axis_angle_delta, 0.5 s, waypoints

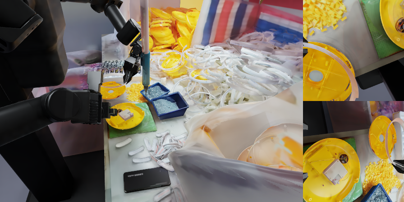R 168 -132 145, 15 69 -71, 98 -22 0, 60. L 288 206 91, -39 -1 -92, -84 41 35, 5. Camera 226 -718 613, 18 79 -59, 97 -23 -1

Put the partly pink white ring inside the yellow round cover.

right position: 0.0 0.0 0.0; gripper: 6.0
left position: -3.0 -1.1 -2.4; rotation: -0.01 0.04 -1.00 14.6; gripper: 0.0
